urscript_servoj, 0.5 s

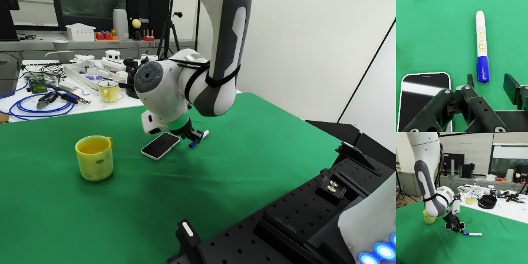R joints 22 51 -12 -117 -82 151 -24, 533 -3 50, 28 -58 -77, -90 -44 0, 44. Camera 43 355 459, 66 -53 -53, -55 -83 13
servoj([0.3808, 0.8943, -0.2018, -2.0439, -1.4305, 2.6417, -0.4130])
rq_move(127)

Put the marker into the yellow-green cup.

servoj([0.3677, 0.9444, -0.2165, -2.0019, -1.4493, 2.6648, -0.4018])
